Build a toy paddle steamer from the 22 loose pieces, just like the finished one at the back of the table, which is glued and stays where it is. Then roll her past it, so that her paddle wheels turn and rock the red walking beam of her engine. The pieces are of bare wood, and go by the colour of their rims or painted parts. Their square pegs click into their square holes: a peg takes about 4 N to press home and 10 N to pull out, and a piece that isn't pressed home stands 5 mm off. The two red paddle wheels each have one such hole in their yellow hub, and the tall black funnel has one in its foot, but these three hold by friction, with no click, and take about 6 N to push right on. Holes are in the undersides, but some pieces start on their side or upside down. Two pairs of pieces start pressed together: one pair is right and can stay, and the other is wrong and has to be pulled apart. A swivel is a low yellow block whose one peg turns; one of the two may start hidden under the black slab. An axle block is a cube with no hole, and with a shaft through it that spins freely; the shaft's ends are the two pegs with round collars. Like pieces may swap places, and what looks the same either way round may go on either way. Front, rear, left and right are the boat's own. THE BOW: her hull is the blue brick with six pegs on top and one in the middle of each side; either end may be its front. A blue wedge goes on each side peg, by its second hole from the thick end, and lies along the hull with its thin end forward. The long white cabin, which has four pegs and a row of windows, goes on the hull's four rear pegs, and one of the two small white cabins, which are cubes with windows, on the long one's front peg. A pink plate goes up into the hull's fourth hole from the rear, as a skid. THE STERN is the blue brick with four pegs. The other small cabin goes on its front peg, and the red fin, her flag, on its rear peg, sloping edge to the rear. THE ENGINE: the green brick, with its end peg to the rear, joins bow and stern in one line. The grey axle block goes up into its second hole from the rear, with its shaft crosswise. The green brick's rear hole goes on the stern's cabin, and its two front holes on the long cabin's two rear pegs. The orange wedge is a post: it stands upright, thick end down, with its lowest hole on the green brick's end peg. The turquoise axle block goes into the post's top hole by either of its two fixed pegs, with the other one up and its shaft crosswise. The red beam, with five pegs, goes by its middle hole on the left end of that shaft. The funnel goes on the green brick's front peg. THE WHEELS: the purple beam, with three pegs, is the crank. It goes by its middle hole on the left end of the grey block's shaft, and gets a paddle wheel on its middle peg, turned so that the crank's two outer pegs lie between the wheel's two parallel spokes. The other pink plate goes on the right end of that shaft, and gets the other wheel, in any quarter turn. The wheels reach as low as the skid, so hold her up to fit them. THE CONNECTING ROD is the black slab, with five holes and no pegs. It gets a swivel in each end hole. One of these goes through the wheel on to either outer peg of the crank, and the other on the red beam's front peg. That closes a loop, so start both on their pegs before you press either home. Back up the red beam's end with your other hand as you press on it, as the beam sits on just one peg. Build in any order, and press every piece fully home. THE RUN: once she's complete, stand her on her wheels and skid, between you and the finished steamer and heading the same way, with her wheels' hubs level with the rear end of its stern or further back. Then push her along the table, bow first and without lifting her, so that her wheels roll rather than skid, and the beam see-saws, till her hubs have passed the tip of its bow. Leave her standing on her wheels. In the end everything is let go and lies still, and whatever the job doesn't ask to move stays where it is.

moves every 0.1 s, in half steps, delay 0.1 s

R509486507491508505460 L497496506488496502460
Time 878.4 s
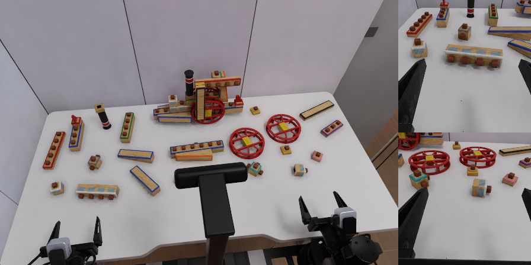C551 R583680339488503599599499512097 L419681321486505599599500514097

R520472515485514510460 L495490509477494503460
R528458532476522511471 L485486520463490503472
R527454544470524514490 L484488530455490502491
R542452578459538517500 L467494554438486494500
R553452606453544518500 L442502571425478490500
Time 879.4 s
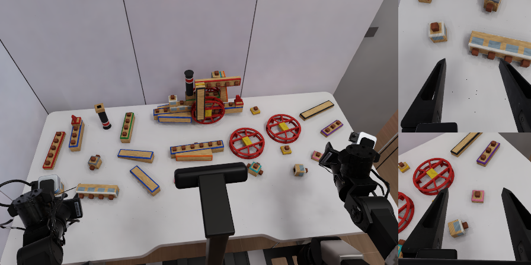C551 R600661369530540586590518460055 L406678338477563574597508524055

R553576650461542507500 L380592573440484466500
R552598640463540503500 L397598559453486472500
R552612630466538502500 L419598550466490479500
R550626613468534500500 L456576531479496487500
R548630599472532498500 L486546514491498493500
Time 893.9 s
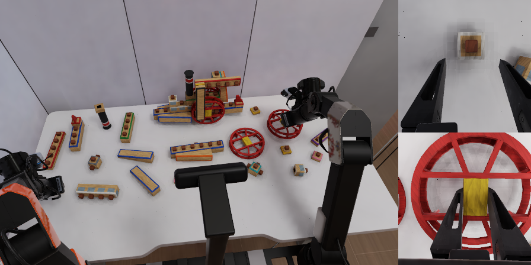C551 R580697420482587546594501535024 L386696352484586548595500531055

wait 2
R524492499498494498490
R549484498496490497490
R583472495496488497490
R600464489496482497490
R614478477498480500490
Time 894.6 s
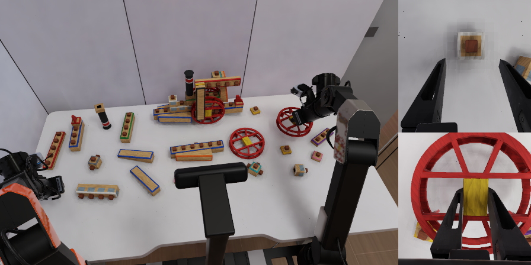C551 R590691418478588543589500545024 L386696352484586548595500531055

R619498469500480502490
R608522464497484504490
R589532467499488506490
R551540480499494504490
R523542493
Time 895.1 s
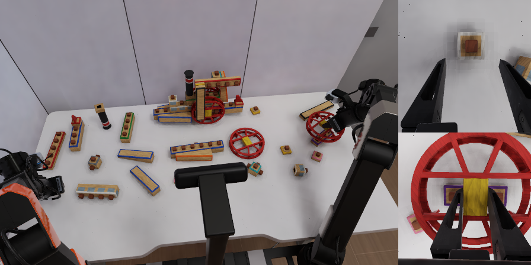C551 R614691411470586540580500560024 L386696352484586548595500531055

R502528498
R500512500
R500504500
hold
hold
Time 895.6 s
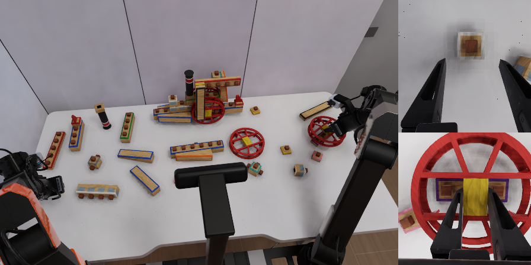C551 R616696410469587539580501559024 L386696352484586548595500531055

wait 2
R496514501
R492524501502500498490
R492518499
R494504497
R500494500
R500494500
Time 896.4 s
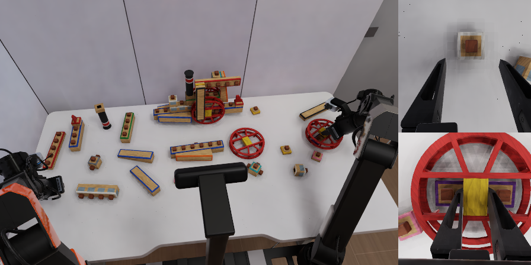C551 R615699410469586540580501560024 L386696352484586548595500531055

hold
hold
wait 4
R502506500
R504510501
R504510499
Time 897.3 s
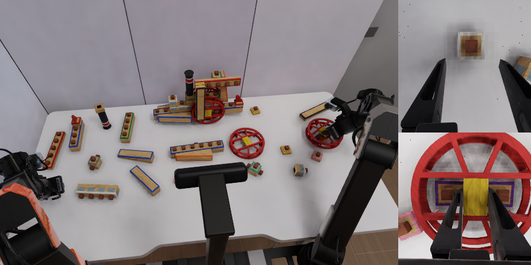C551 R615699410470586541580500560024 L386696352484586548595500531055

R502510498
R502508500
R502506500
R502504500
hold
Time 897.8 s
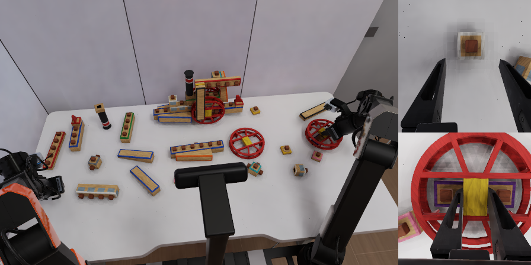C551 R615700410470586541580500560024 L386696352484586548595500531055

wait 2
R502498500
R504494501
R502496498
R502500500
R502504500
R502506500
R498506500
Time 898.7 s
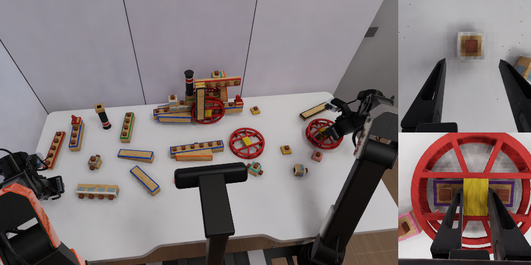C551 R615700410470586541580500560024 L386696352484586548595500531055

R496508499
R498520498496500499490
R499532496494500501490
R499526496
R499522496
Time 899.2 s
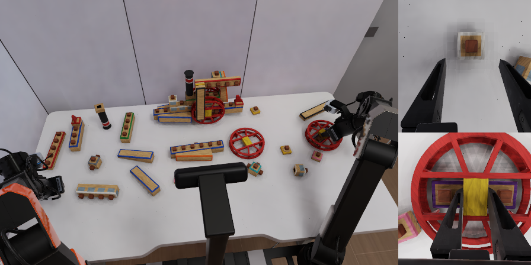C551 R615702410470586541580500560024 L386696352484586548595500531055

R497514496
R497514496
R499514496
R499514496
R496514497
R498512498
R499512496
R498512498
R498512498
R498512498
R498512498
R500500500500500500514
R502488502502500500510
R500490500502500500507
R500488502
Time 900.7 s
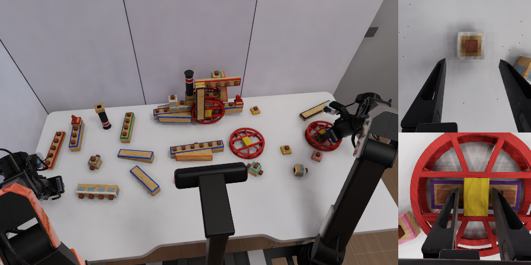C551 R615703410470587540580501560034 L386696352484586548595500531055

R502488502
R502490502
R506464499
R512440498
R519420492
R520410488
R503424478497512496500
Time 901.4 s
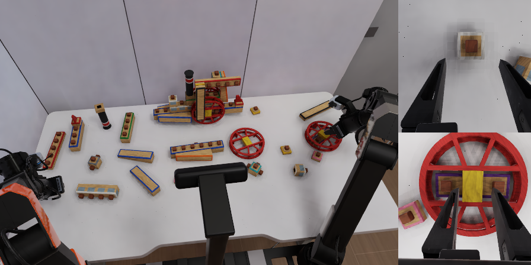C551 R617694408469587539580502560033 L386696352484586548595500531055

R486440472491524495500
R458470464487546492500
R446490463485562490500
R438500450493566489500
R445500444502570486500
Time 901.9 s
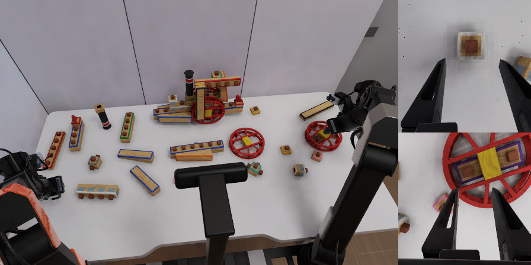C551 R612689401489593534598503522033 L386696352484586548595500531055

R454500434511570489500
R459498430519568490500
R473500432525560493500
R476502440527550495500
R494514469518530498500
